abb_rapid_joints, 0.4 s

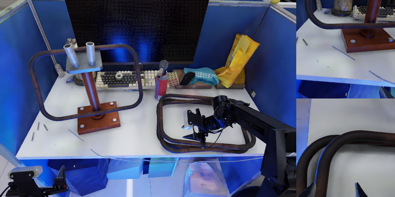R joints -4 108 78 -48 -46 -87, 393 -208 99, 18 69 -70, 98 -10 15, 41. L joints -8 10 4 -8 -7 -4, 247 292 138, 97 -2 -25, 0 -100 5, 88. Camera -3 2 719, 69 -8 -72, -8 -100 4
T_ROB_R: MoveAbsJ [-3.9,107.9,77.5,-47.5,-45.6,-87.4], vmax, fine, tool0;
T_ROB_R: g_MoveTo 41.2;
T_ROB_L: MoveAbsJ [-8.2,10.0,4.4,-7.5,-6.8,-3.8], vmax, fine, tool0;
T_ROB_L: g_MoveTo 87.8;

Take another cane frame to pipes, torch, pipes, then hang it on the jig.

T_ROB_R: MoveAbsJ [-13.7,113.0,83.1,-65.6,-46.7,-99.3], vmax, fine, tool0;
T_ROB_R: g_MoveTo 42.4;
